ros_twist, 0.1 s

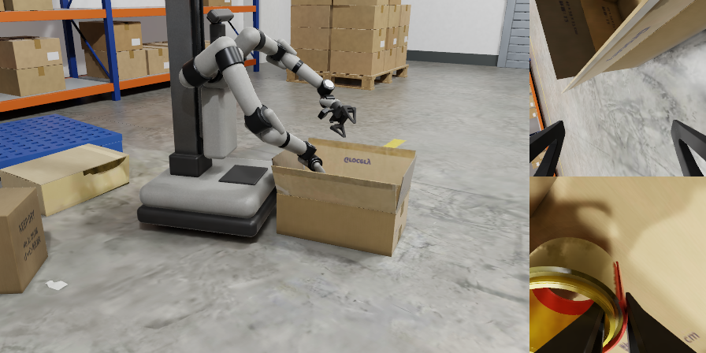R 421 34 86, -4 4 -100, 83 56 -2, 16. L 503 296 345, 53 -60 -59, -47 37 -80, 89. Base. Camera 712 -1784 877, -25 90 -34, 96 27 0

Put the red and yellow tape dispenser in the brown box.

right_twist: {linear: {x: -0.015, y: -0.013, z: -0.104}, angular: {x: -0.10, y: -0.12, z: 0.00}}
right_gripper: {position: 0.000}
left_twist: {linear: {x: 0.000, y: 0.000, z: 0.000}, angular: {x: 0.00, y: 0.00, z: 0.00}}
left_gripper: {position: 0.090}
cmd_vel: {linear: {x: 0.000, y: 0.000}, angular: {z: 0.00}}
